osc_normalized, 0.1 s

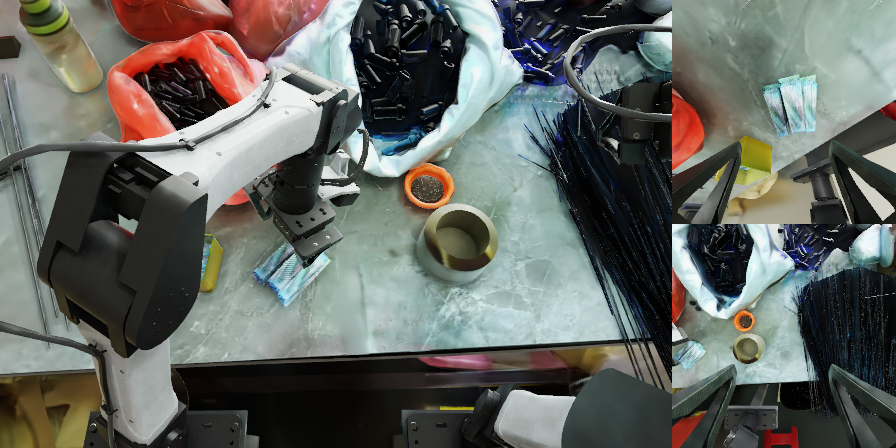R 275 -331 325, 49 0 -87, 0 -100 1, 98. L 271 55 84, -18 17 -97, -79 -62 4, 96. Camera -2 -4 697, 43 -2 -90, 0 -100 2

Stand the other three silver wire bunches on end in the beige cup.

[0.000, 0.000, 0.000, 0.000, 0.000, 0.000, -1.00, 0.019, -0.033, -0.008, 0.010, 0.008, 0.013, -0.96]
